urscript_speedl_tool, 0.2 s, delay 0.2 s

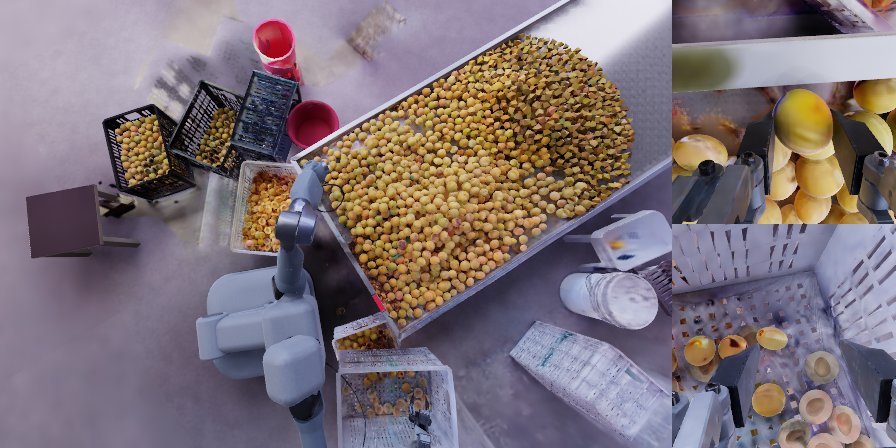R 391 1350 -644, 25 83 50, 97 -17 -19, 54. L -91 1362 346, -4 100 7, -48 -8 87, 33. Camera 1417, 1 99 11, 100 -1 0

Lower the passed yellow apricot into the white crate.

speedl(in_tool([0.238, 0.005, -0.137, 0.07, 0.45, -0.24]), a=5) # right
rq_move(125) # right
speedl(in_tool([-0.045, -0.260, -0.064, 0.28, -0.27, 0.15]), a=5) # left
rq_move(185) # left
